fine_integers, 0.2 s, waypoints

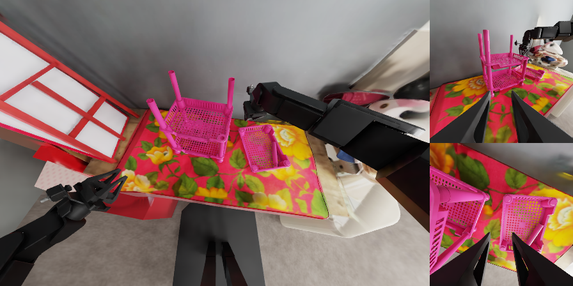R 619 -142 231, 15 9 -98, 22 -97 -5, 38. L 327 336 280, 79 -61 -5, -61 -79 0, 36. Base. Camera 218 27 671, 51 0 -86, 0 -100 0
61851,-14195,23131,-30427,-3324,-2439,3832,32719,33649,28035,18985,-6505,18020,3595,0,0,0

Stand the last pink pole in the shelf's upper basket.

62330,-15625,11118,-31097,-2526,3598,4002,32753,33588,28019,18960,-6473,18050,3569,0,0,0
